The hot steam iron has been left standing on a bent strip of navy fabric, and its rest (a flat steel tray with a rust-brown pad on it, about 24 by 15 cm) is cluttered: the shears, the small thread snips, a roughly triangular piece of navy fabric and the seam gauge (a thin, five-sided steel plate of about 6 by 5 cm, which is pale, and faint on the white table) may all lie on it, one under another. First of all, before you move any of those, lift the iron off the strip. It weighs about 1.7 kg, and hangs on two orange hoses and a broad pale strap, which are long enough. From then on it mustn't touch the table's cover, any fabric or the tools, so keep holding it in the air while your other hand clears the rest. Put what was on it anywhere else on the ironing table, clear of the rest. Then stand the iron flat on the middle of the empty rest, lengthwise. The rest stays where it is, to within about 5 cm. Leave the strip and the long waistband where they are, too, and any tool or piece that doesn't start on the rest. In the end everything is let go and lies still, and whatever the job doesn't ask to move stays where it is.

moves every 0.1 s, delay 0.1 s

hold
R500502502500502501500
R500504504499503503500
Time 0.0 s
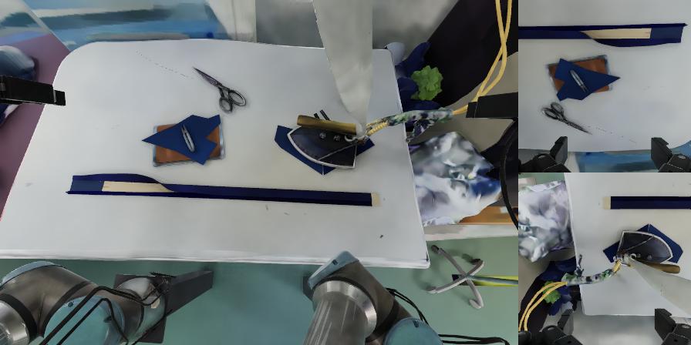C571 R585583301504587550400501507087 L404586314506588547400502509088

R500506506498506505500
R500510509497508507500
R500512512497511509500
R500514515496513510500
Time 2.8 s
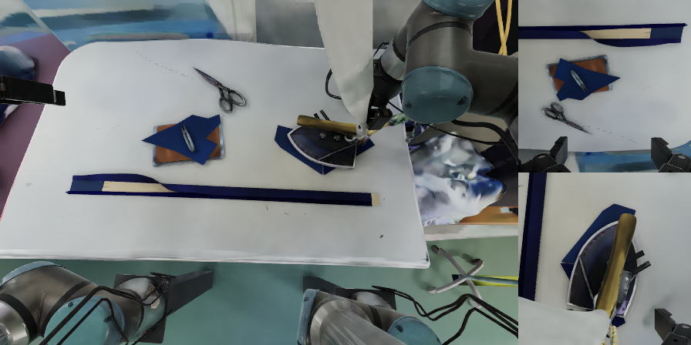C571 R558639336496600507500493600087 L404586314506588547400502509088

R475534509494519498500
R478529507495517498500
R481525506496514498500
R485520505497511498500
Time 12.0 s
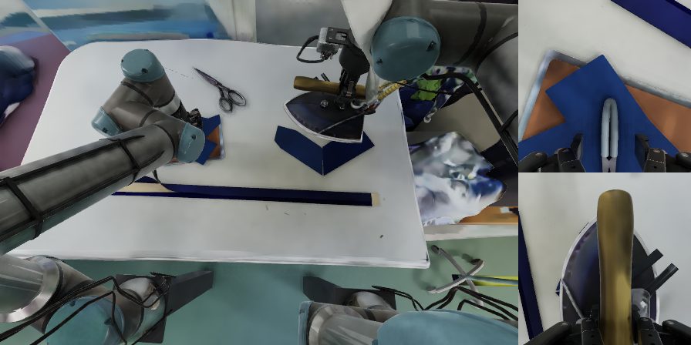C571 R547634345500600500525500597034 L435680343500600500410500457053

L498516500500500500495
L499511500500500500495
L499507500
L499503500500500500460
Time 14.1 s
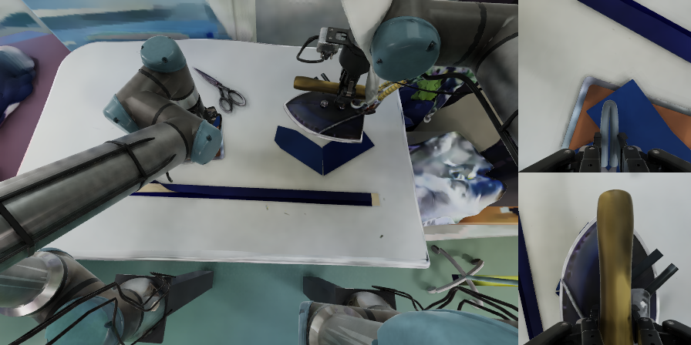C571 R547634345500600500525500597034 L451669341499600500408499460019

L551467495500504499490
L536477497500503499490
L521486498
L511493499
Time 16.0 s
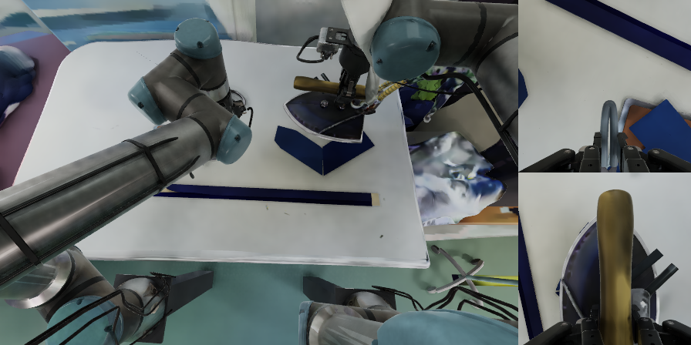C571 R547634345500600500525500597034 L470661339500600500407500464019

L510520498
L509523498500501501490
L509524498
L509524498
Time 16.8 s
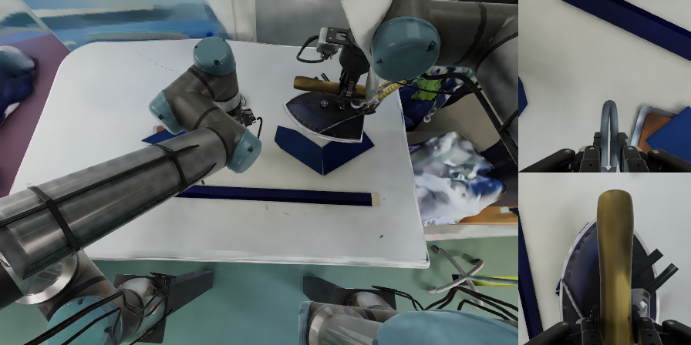C571 R547634345500600500525500597034 L475671339500600500406500465019

L507521498
L508522498
L509523498500501500490
L509524498
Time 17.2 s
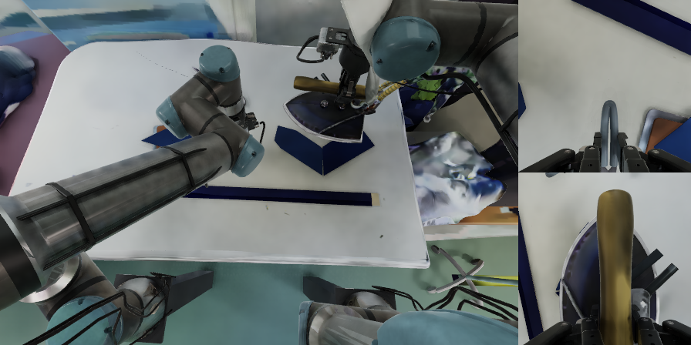C571 R547634345500600500525500597034 L477675339500600500406500466019

L509524498500502500490
L509524498
L507519498
L506519498
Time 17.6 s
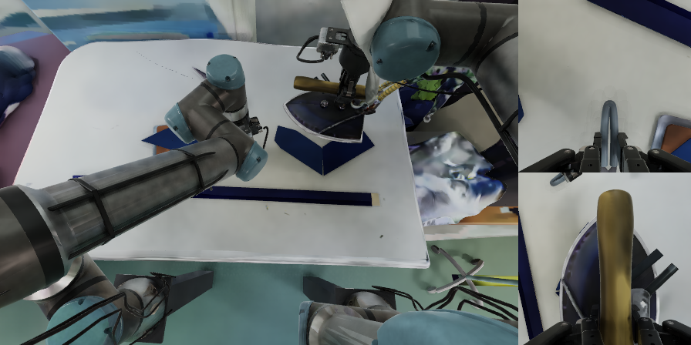C571 R547634345500600500525500597034 L479680338500600500406501467019

L505520498
L503516499
L502514499
L500511499
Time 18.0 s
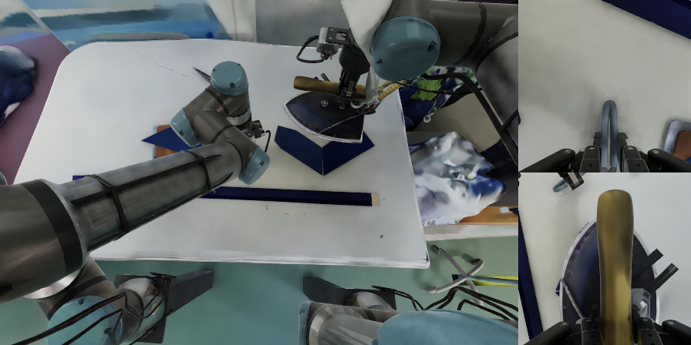C571 R547634345500600500525500597034 L481685338501600500405501468019

L500508499
L499506499
L499504499499500501522
L499502499499500501522
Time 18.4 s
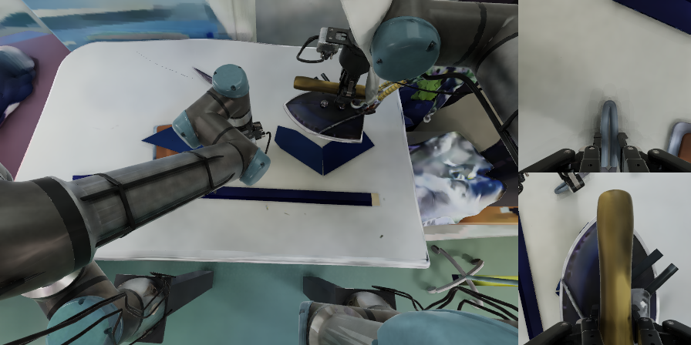C571 R547634345500600500525500597034 L481686338501600500405501468019

L499501499500500501522
L500500499500500500522
L500485499500500500514
L500470500
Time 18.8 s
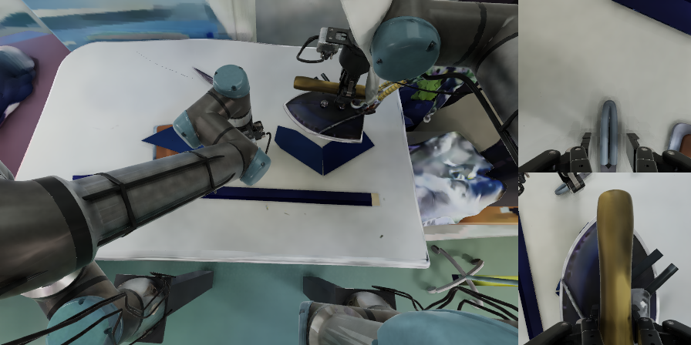C571 R547634345500600500525500597034 L481687338500600500405500468041

L490463499
L480460499
L470462498
L464464497
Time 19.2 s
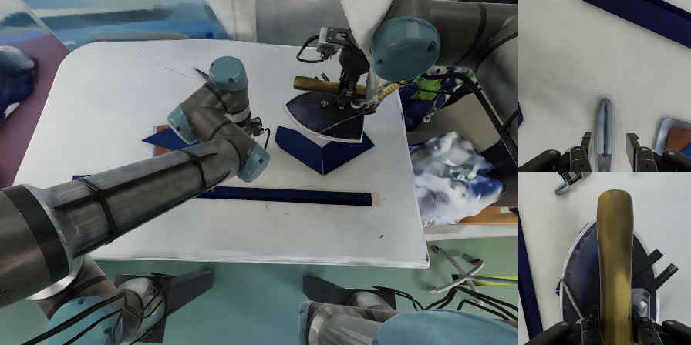C571 R547634345500600500525500597034 L479679338500600500405500468041

L470474497
L478482498
L487490499
L493495499
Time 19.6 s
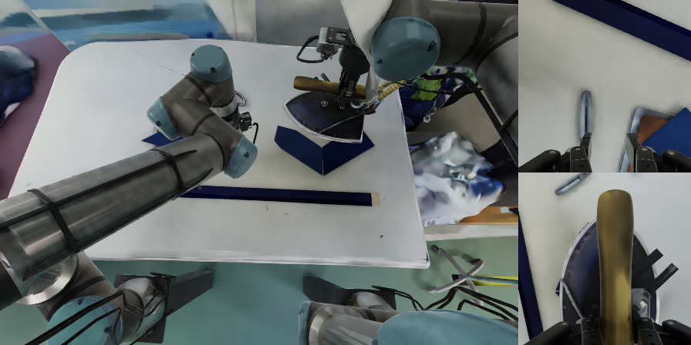C571 R547634345500600500525500597034 L472673337500600500405500468041

L496497499
L498498499
L498499500
hold
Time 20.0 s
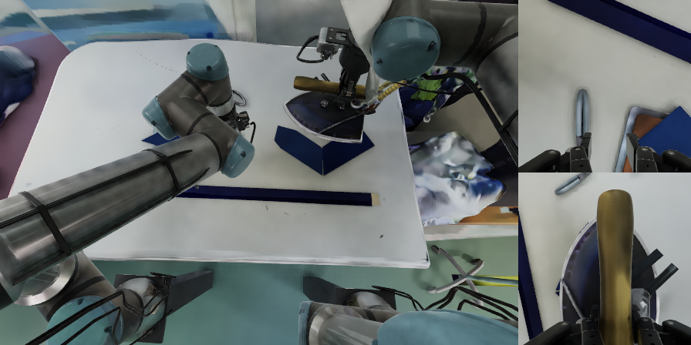C571 R547634345500600500525500597034 L471672337500600500405500468041

hold
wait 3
L491502501500495500500
L466506502500483500500
L432511501500466500500
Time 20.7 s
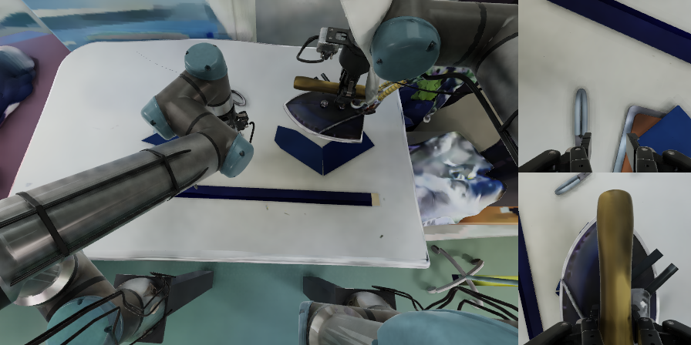C571 R547634345500600500525500597034 L470672337500600500406500467041

L399516498500451500500
L379519491500440500500
L402516491500451500500
L408515486500453500500
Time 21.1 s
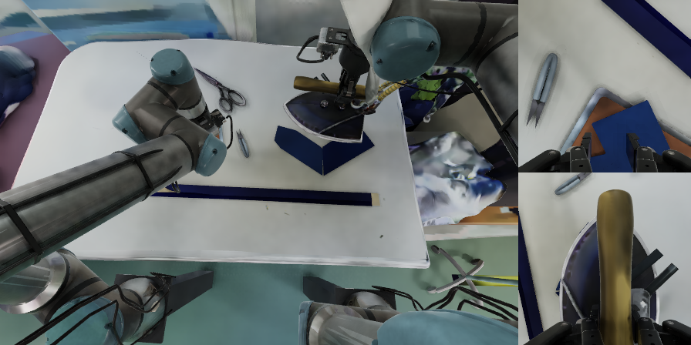C571 R547634345500600500525500597034 L449675337500600500423500436041

L428512486500463500500
L450508489500474500500
L468505492500484500500
L483502495500491500500
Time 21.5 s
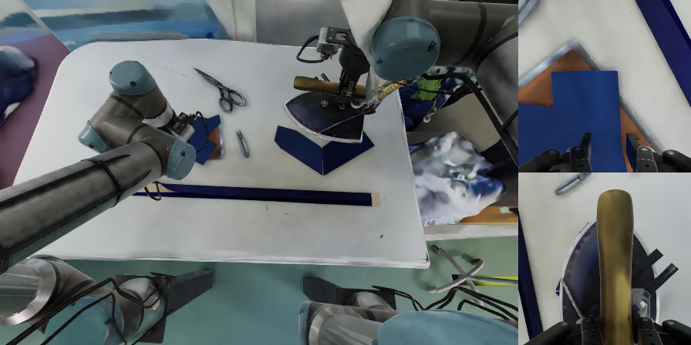C571 R547634345500600500525500597034 L431678334500600500447500415041

L492501498500496500500
L496500499
hold
hold
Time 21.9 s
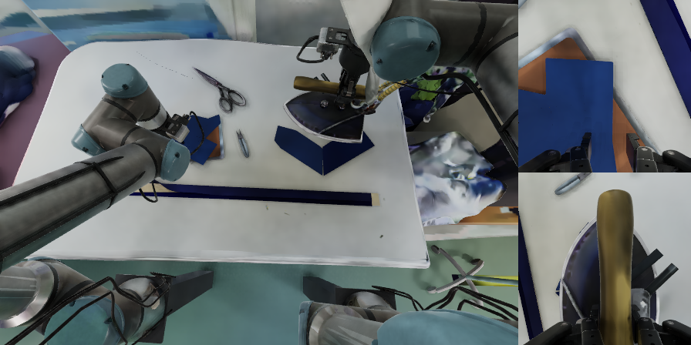C571 R547634345500600500525500597034 L428679333500600500452500412041

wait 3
L501506500
L501512500
L500518500
L500522500
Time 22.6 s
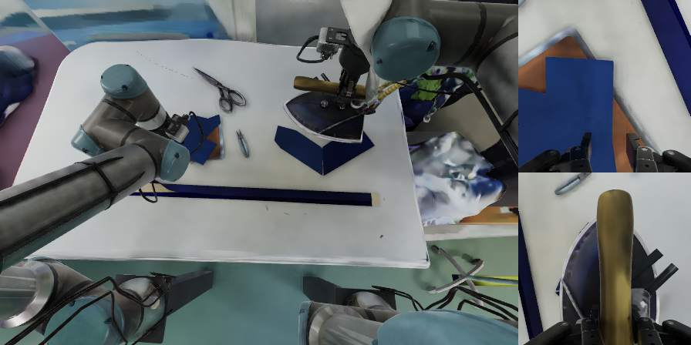C571 R547634345500600500525500597034 L428679333500600500452500412041

L500521500
L500518500
L500513500
L500508500
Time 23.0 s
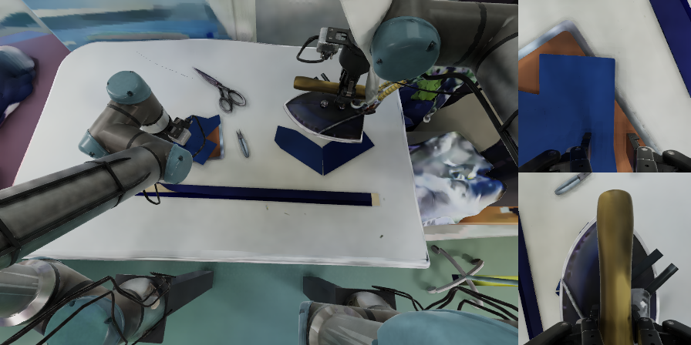C571 R547634345500600500525500597034 L428684333500600500452500412041

L500504499500500500460
L500502499500500500460
L500501499500500500460
hold
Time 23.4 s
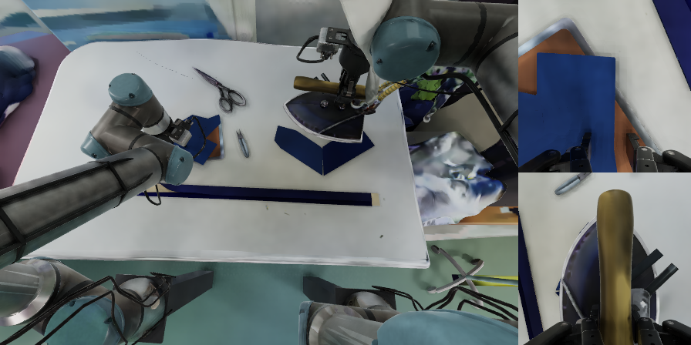C571 R547634345500600500525500597034 L428685333500600500452500412034

L500500500500500500475
L500500500500500500490
L500499500500500500492
L500499500500500500492
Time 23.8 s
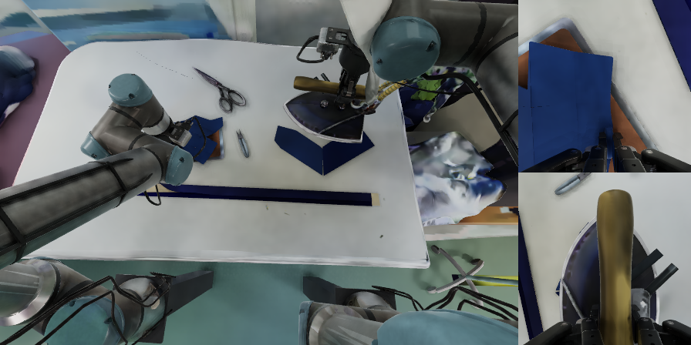C571 R547634345500600500525500597034 L428685333500600500452500412009

L500475500500500500492
L500451500
L487441511500506500492
L473439522500511500492
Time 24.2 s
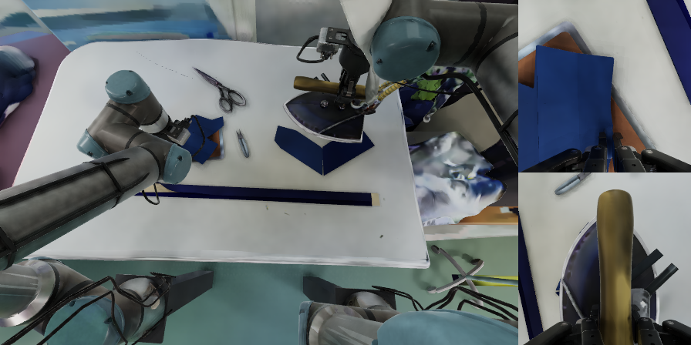C571 R547634345500600500525500597034 L428681333500600500452500412009

L459443532500517500492
L450447538500520500492
L445450542500523500492
L443451543500524500492
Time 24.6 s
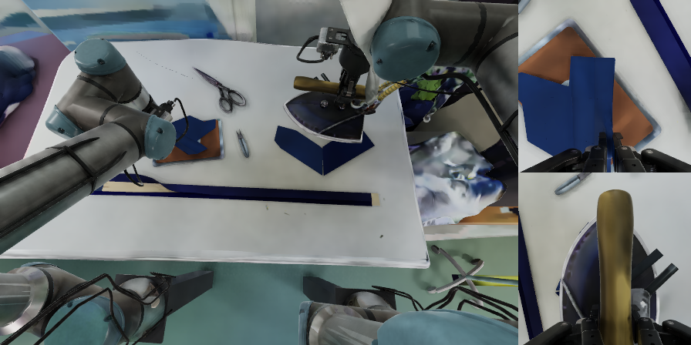C571 R547634345500600500525500597034 L419667340500600500442500418009

L442452544500524500492
L441453544500524500492
L441453544500524500492
L441454544500524500492
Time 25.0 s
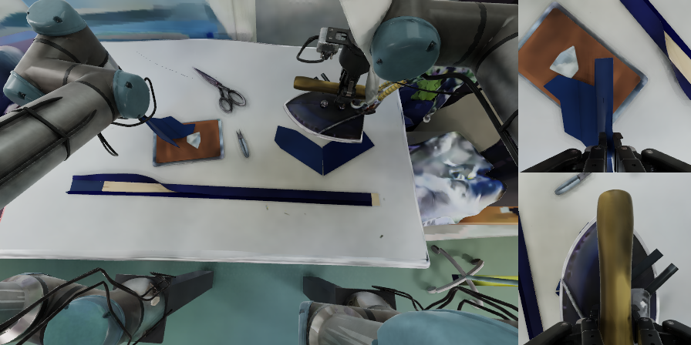C571 R547634345500600500525500597034 L406655350500600500427500432009

L441454544500524500492
L441454544500524500492
L455465533500518500492
L469476523500512500492
